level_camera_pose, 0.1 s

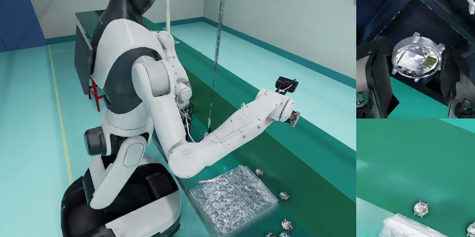R 409 525 684, 50 60 62, 78 0 -62, 120. L 23 848 986, 1 100 0, -57 1 82, 34. Camera 886, 0 62 78, 100 0 0
R602631421550560562578500438120 L506712497501600500443501582034

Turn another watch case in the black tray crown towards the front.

L505712496501600499409501541030
